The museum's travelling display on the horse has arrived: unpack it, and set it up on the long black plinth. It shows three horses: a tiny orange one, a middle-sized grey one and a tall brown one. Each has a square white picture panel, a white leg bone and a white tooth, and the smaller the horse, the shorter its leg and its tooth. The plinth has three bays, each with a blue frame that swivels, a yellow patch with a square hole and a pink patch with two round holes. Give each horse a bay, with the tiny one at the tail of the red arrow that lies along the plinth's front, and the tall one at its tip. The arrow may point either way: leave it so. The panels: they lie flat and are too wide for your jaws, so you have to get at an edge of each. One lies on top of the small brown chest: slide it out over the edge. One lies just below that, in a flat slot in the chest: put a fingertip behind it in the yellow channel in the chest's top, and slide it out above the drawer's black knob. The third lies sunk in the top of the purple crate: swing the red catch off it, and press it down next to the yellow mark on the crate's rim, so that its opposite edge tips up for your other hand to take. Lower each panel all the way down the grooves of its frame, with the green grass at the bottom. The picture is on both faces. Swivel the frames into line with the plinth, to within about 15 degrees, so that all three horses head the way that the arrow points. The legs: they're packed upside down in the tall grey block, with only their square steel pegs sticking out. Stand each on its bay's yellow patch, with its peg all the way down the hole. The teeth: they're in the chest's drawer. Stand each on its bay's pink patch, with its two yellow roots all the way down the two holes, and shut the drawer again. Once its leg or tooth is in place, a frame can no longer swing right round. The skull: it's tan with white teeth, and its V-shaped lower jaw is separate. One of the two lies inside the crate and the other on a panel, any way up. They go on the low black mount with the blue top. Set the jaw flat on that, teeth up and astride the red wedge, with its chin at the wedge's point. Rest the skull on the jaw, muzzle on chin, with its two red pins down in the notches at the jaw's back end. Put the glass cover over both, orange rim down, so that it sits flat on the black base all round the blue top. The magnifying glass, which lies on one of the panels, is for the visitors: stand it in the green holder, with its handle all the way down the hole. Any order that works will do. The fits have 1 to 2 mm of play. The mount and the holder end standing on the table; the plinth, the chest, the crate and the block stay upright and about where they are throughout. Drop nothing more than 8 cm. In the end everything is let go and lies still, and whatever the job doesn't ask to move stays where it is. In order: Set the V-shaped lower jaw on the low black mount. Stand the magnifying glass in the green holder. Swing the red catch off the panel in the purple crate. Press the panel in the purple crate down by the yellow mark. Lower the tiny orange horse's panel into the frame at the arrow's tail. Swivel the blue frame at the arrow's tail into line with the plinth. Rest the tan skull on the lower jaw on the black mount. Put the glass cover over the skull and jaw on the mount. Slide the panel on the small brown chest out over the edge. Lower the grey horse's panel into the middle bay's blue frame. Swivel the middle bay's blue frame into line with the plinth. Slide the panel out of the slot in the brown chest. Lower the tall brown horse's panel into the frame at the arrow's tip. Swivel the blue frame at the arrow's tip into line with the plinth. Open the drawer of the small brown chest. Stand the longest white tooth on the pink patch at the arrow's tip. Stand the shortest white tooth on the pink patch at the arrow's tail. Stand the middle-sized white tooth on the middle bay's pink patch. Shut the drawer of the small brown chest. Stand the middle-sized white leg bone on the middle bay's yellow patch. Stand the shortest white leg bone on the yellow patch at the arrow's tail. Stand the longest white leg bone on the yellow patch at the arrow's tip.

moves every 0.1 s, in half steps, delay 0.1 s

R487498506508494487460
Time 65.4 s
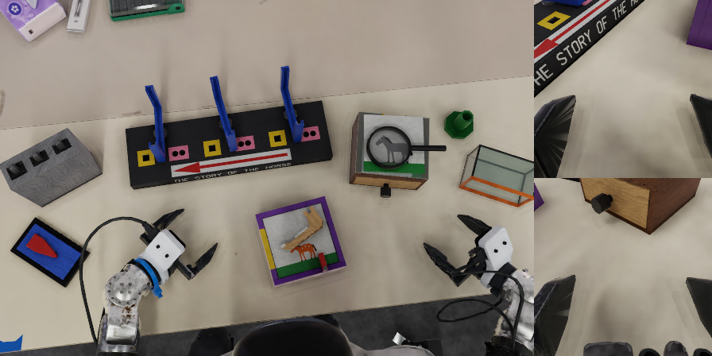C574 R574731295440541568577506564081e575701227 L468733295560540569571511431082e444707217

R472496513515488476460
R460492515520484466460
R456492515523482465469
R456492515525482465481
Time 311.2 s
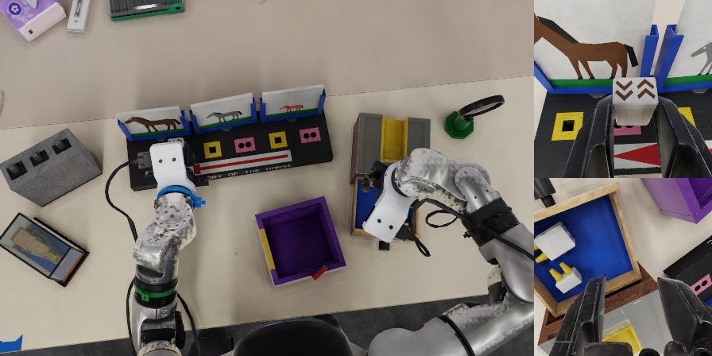C574 R543717306478597509410476536037e578668266 L458718328488548587599499514025e456710250

R531518498516474484500 L493524505
R538520499519468478500 L499512506
R540520499519466476500 L501506504
R536518500517468478500
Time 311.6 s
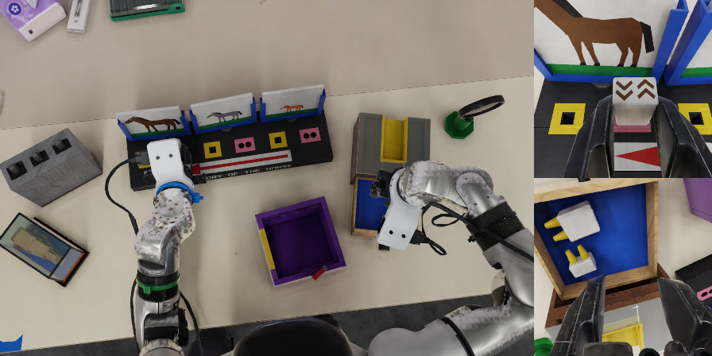C574 R548720307485598516403482519037e579668265 L456722328486552584598498517025e457710251

R536516500513472479500
R530514500510476483500
R524512499508480487500
R522510499505484489500
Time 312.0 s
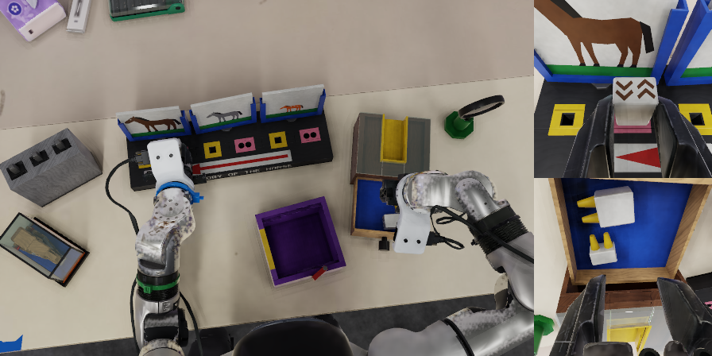C574 R553722307492597523400492501037e580667263 L456722329486552585599499517025e457710251

R520508499505486491500
R523508497503488488500
R523508497503488488500
R516508498503490492500
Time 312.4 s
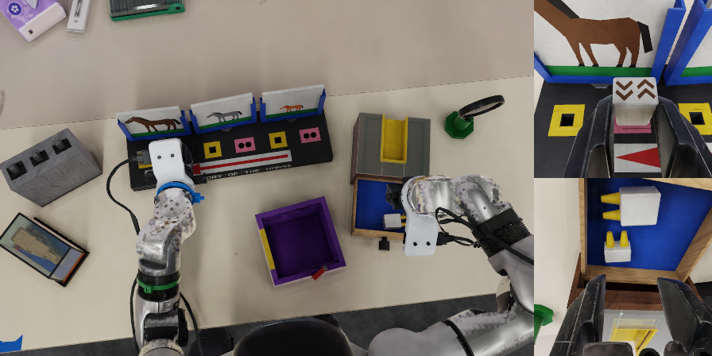C574 R556723307496597526400498492037e580667263 L456722329486551585599500517025e457710251

R510506497500496496500
R506504497
R504504497
R502504496
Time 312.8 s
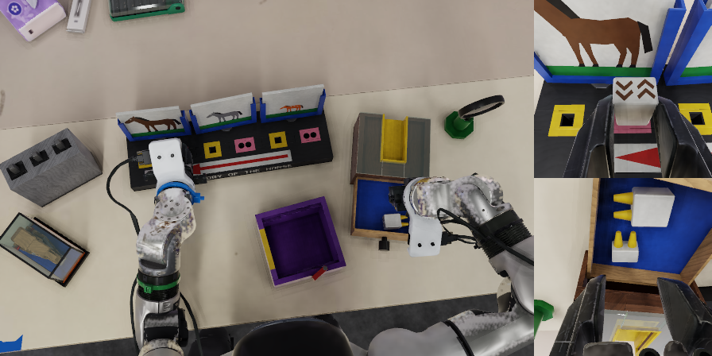C574 R557723307497596527401500489037e580667262 L456722329486551585599500517025e457710251

R502504496
R502502496
hold
hold
hold
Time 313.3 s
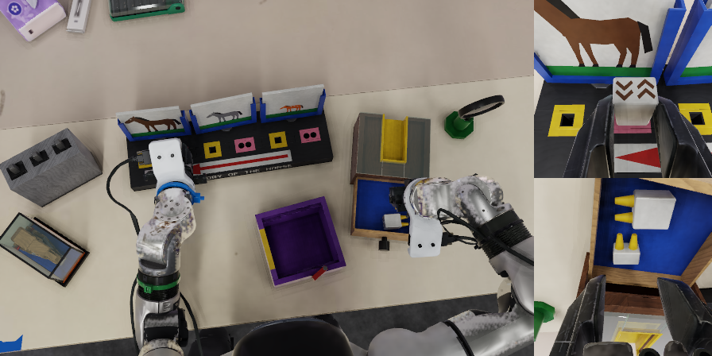C574 R557723307497596526401500489037e580667262 L456722329486551585599500517025e457710251

hold
L500498502
L500500500
L500502500
L500506500
L500508500
L498512500
L498512500
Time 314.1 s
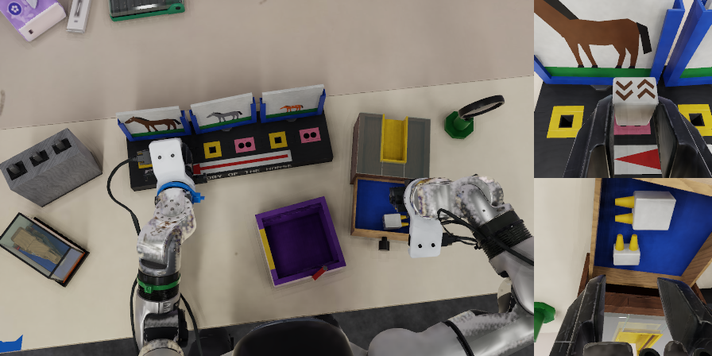C574 R557723307497597526401500489037e580667262 L456723329486551585599500516025e457710250

L498512498
L500512498
L500512498
L500514500
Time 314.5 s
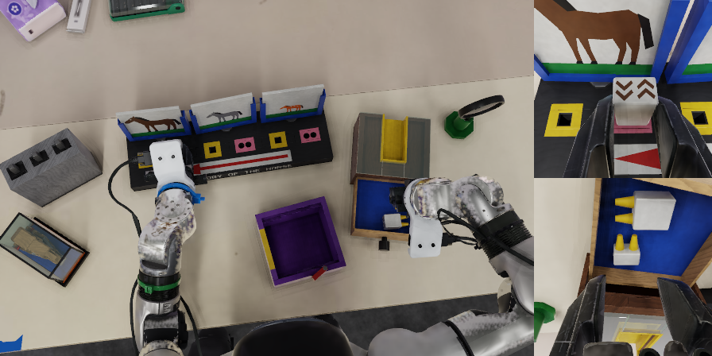C574 R557723307497597526401500489037e580667262 L456724329486551585599500517025e457711250

L500514500
L498514500
L498514498
L498514498
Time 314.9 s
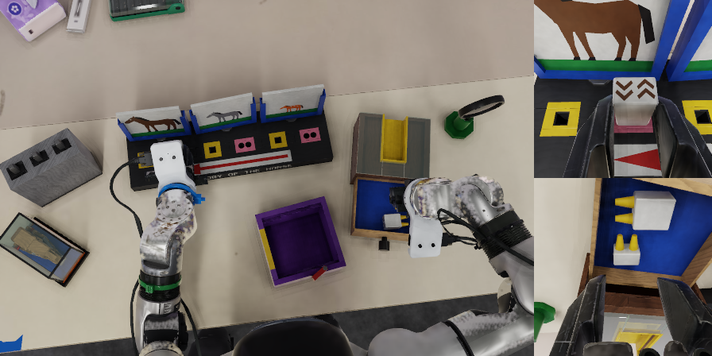C574 R557723307497597526401500489037e580667262 L456726329486551585599500516025e457711249

L500512498
L500508500
L500506498
L500504498
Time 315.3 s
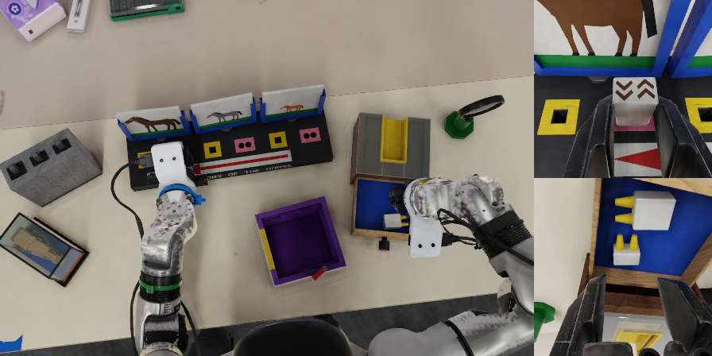C574 R557723307497597526401500489037e580667262 L456727329486551585599500517025e457711249

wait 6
L500502498500500500514
L500502500500500500514
L500502500500500500512
hold
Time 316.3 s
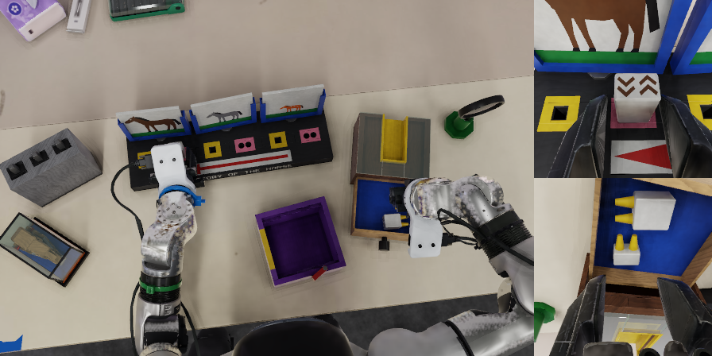C574 R557723307497597526401500489037e580667262 L456727329486551585599500517037e457711248

hold
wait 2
R499514506 L504498480
R499526510 L506498465
R499530512 L509496459
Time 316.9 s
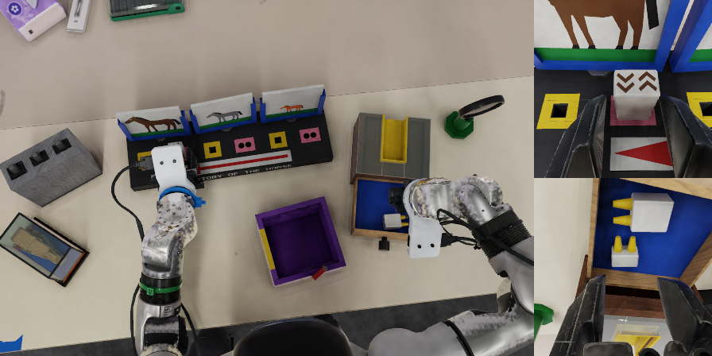C574 R557724307497597526401499489037e580668262 L456728327485551585599500517037e457712247

R503526510 L507494477
R503522508 L507496491
R503522508 L504500497
R503520506 L502502496
